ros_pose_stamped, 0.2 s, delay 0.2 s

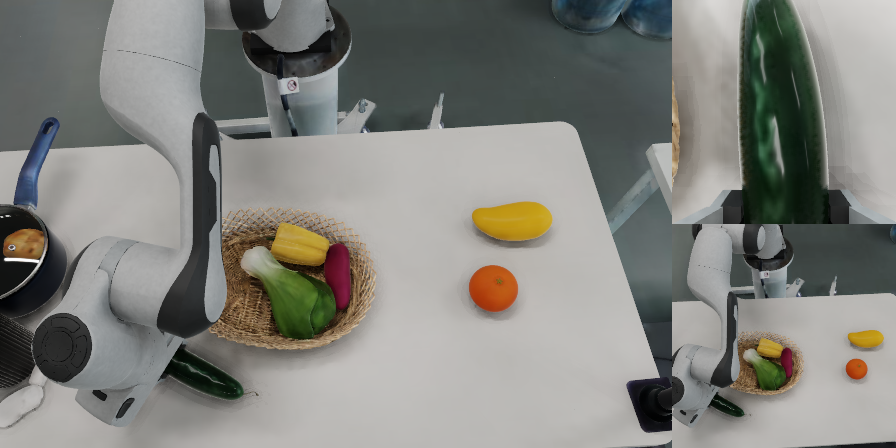R 708 -195 28, -19 12 -97, 81 -55 -23, 41. Camera 932 50 874, -46 2 -89, 5 100 0
pose: {position: {x: 0.7084, y: -0.1953, z: 0.0282}, orientation: {x: -0.877, y: -0.466, z: 0.056, w: 0.100}}
gripper: {position: 0.0405}

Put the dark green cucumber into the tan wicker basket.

pose: {position: {x: 0.6910, y: -0.1827, z: 0.1052}, orientation: {x: -0.894, y: -0.439, z: 0.047, w: 0.081}}
gripper: {position: 0.0356}
